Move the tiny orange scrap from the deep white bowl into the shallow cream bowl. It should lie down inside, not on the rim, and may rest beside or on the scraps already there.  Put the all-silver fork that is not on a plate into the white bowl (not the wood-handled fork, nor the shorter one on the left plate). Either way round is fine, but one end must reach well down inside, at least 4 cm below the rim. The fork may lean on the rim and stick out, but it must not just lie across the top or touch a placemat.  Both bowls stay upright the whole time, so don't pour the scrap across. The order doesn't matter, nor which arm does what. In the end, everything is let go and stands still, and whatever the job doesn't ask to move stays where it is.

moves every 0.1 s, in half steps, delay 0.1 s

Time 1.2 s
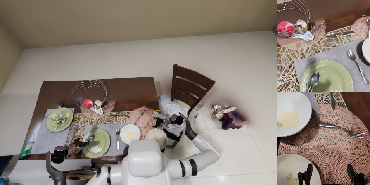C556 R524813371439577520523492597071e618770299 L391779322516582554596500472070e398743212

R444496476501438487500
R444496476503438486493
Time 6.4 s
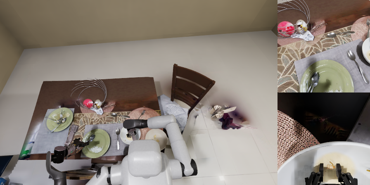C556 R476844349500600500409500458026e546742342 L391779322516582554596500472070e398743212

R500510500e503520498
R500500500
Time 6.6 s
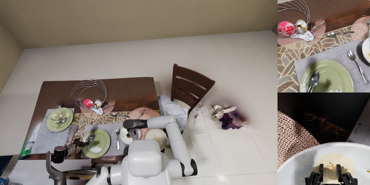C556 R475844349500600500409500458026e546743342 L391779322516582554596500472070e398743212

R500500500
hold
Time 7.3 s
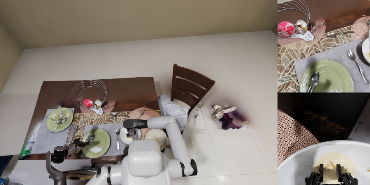C556 R475844350499600500409500458023e547745342 L391779322516582554596500472070e398743212

R503506498502500499486
R503504501502500499492
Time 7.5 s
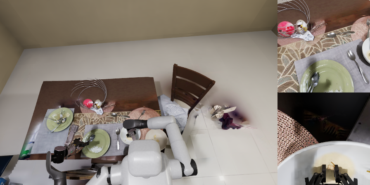C556 R475844349499600500409499458016e546745342 L391779322516582554596500472070e398743212

R503504501500500500492
R503504501500500500492
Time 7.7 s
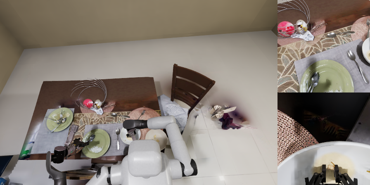C556 R475844349499600500409500458016e546745342 L391779322516582554596500472070e398743212

R503504501
R503492501
R500480500
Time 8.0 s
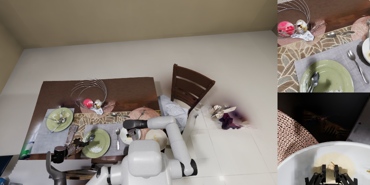C556 R475844349499600500409500458016e547745342 L391779322516582554596500472070e398743212

R498452504
R496430505
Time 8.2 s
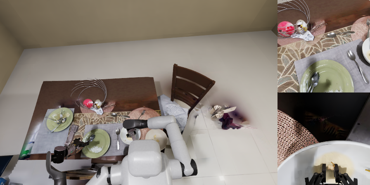C556 R475842349500600500409500458016e547743342 L391779322516582554596500472070e398743212

R495418508
R494414506
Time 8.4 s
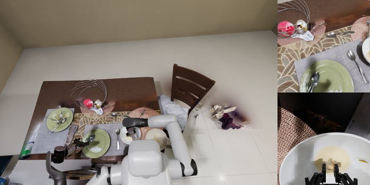C556 R475834349500600500409500458016e548739343 L391779322516582554596500472070e398743212

R495430508
R495448508e494444499
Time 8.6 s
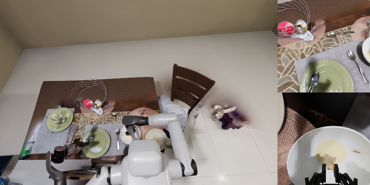C556 R475826349500600500409500458016e549735343 L391779322516582554596500472070e398743212

R498474504e493458497
R501488509
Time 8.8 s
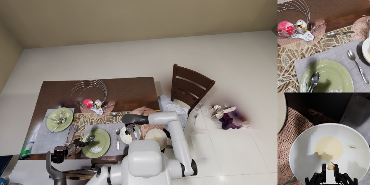C556 R474822349499600499409499458016e549730343 L391779322516582554596500472070e398743212

hold
hold
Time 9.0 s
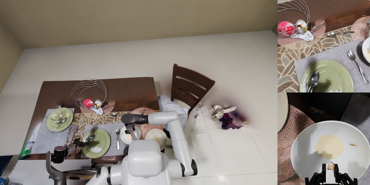C556 R474821350499600500409499458016e549729343 L391779322516582554596500472070e398743212

hold
R515498498
R530496495500502500490
R562494493500508500490
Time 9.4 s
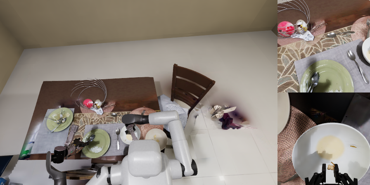C556 R476821349499600500409500458016e550728343 L391779322516582554596500472070e398743212

R588492489500510500490e575456502
R612498486502510499490e592450496
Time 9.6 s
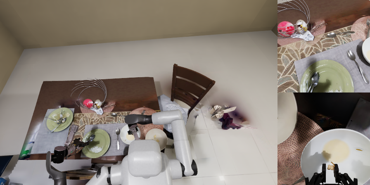C556 R483821348499600500408499460016e557726344 L391779322516582554596500472070e398743212

R627500488503512498490
R630512484500512500490
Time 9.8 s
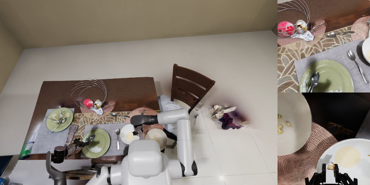C556 R494820346500600500407500464016e566721343 L391779322516582554596500472070e398743212

R629518482500512500490
R619530481500510500490
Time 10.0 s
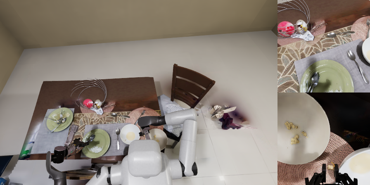C556 R508822344500600501405500468016e578720341 L391779322516582554596500472070e398743212

R607538482500510500490
R585560484499508498490e560522478
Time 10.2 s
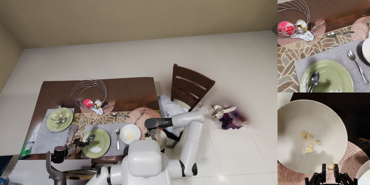C556 R519825343500600501404500470016e588721338 L391779322516582554596500472070e398743212

R562578486497506499490
R540576489
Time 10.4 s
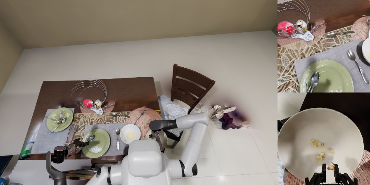C556 R527832342500600501404500472016e593723336 L391779322516582554596500472070e398743212

R528568492
R512546497
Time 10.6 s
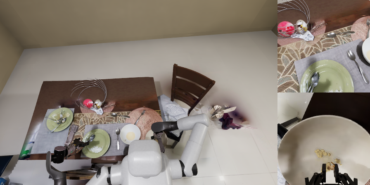C556 R530839341500600501404500473016e595727336 L391779322516582554596500472070e398743212

R505528497e510534496
R500512500500502500514e510526496
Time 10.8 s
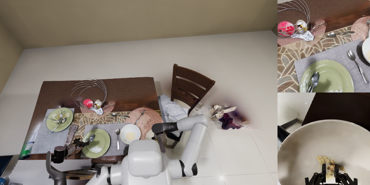C556 R532843341500600500404500473016e595729336 L391779322516582554596500472070e398743212

R500506496498502501514
R498502501501502502511
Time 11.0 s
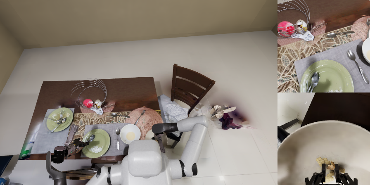C556 R532844340500600500404500474021e596732336 L391779322516582554596500472070e398743212

R499500503
hold
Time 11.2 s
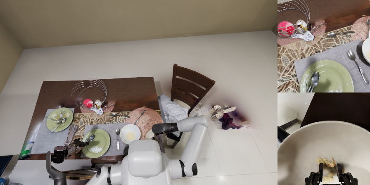C556 R532844340500600500403500474028e596732336 L391779322516582554596500472070e398743212

hold
hold
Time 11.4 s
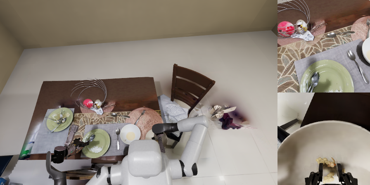C556 R532844340500600500403500475028e596732336 L391779322516582554596500472070e398743212

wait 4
R498484501
R496468505500502500500
R491432513502508499500
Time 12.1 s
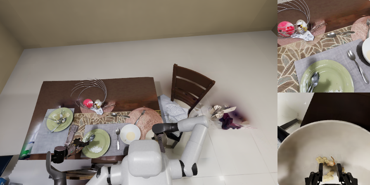C556 R531842340500600500403500475028e597731335 L391779322516582554596500472070e398743212

R489404516503510498500
R477396534506514501500
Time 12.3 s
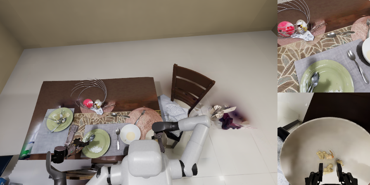C556 R531835341501600500402501478028e597727335 L391779322516582554596500472070e398743212

R468398547506520501500
R451426569509528499500
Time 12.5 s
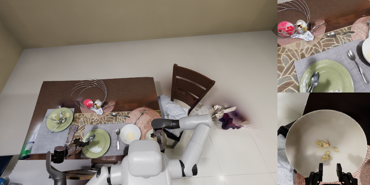C556 R528824344501600500401501485028e597723334 L391779322516582554596500472070e398743212

R433452585510532501500
R423480594509536499500e408478535
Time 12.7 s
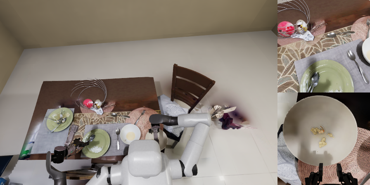C556 R523818351501600503400501496028e593719336 L391779322516582554596500472070e398743212

R416494603508538497500e391486534
R416498610510538496500
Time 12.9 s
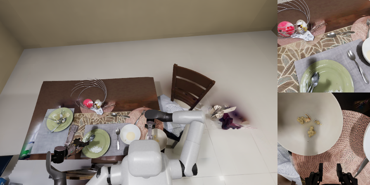C556 R515816361502600506401501510028e584718339 L391779322516582554596500472070e398743212

R416500606509540499500
R422508593506538498500
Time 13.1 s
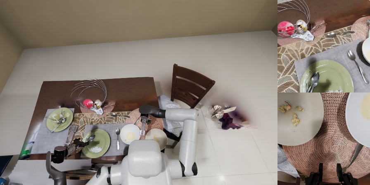C556 R506816373504600509403501525028e573719342 L391779322516582554596500472070e398743212

R428516584504534500500e390526506
R447534562504526500500e410530500
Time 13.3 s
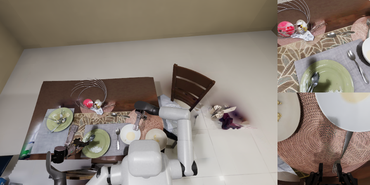C556 R498817382505599510407501538028e562722344 L391779322516582554596500472070e398743212

R468546551506520498500
R485562529502516499500
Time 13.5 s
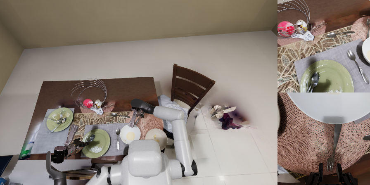C556 R493820389506599512411500546028e554726344 L391779322516582554596500472070e398743212

R494568516500512500500
R499562510501508497500
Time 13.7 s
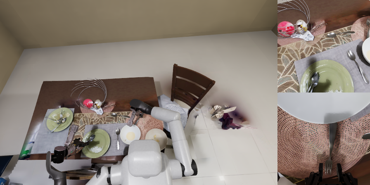C556 R492826391506599512414499550028e549731343 L391779322516582554596500472070e398743212

R500552507501506497500
R498536504
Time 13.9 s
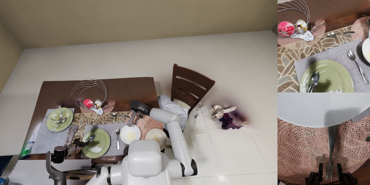C556 R492832393507599512415500553028e547735343 L391779322516582554596500472070e398743212

R499524503500502500500
R499512503
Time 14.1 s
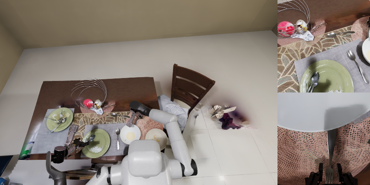C556 R492835393508599512416500554028e545737343 L391779322516582554596500472070e398743212

R500504500
hold
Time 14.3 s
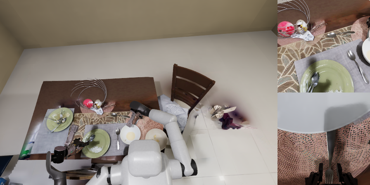C556 R492836393508599512416500554028e545738342 L391779322516582554596500472070e398743212

hold
R498506501
R499514503
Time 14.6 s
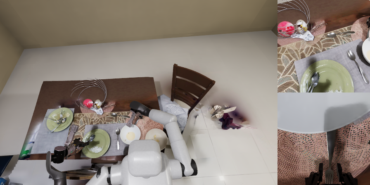C556 R492836393508599512416500554028e545738342 L391779322516582554596500472070e398743212

R501518502
R500518500
